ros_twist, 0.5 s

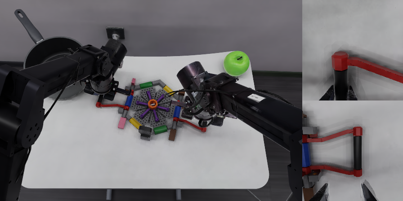R 325 -167 84, 20 -11 -97, -25 -97 5, 35. L 424 127 18, 15 12 -98, -24 -96 -15, 13. Camera 19 -13 841, 42 -2 -91, 0 -100 2

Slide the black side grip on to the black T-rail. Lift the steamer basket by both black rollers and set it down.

right_twist: {linear: {x: -0.001, y: -0.036, z: -0.032}, angular: {x: 0.04, y: 0.04, z: 0.01}}
right_gripper: {position: 0.033}
left_twist: {linear: {x: -0.001, y: 0.000, z: 0.002}, angular: {x: 0.00, y: 0.00, z: 0.00}}
left_gripper: {position: 0.000}
